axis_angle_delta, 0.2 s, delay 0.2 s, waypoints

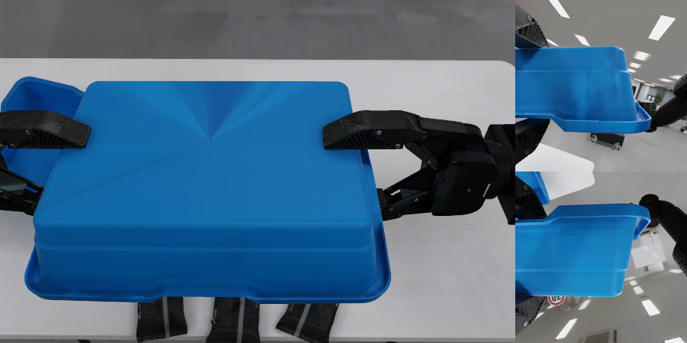R 355 -68 422, -5 100 -1, 28 3 96, 79. L 347 145 419, 4 -100 1, -28 -2 -96, 79. Camera 129 -21 845, 46 2 -89, 5 -100 0

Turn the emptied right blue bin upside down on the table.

right position: 0.3 -0.1 0.1; rotation: 0.06 -1.00 -0.02 14.8; gripper: 3.8
left position: 0.3 -0.1 0.1; rotation: 0.03 -1.00 0.02 14.9; gripper: 3.7
